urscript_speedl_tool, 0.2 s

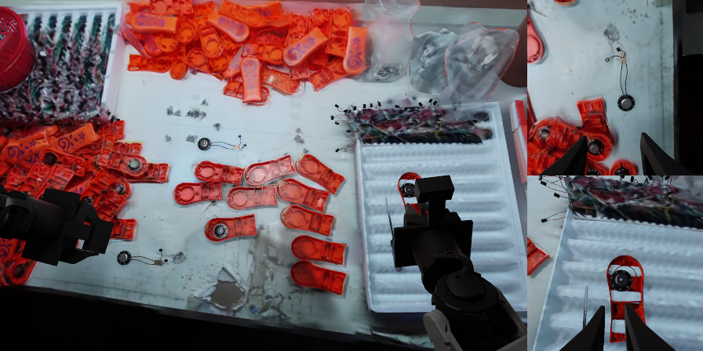R 150 698 149, -5 70 72, 100 -1 9, 15. L -349 664 109, 25 97 -6, -23 0 -97, 42. Camera 782, -12 95 29, 99 12 0

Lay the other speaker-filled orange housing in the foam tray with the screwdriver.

speedl(in_tool([-0.011, -0.003, 0.009, 0.00, 0.00, 0.00]), a=5) # right
rq_move(210) # right
speedl(in_tool([0.000, 0.000, 0.000, 0.00, 0.00, 0.00]), a=5) # left
rq_move(136) # left
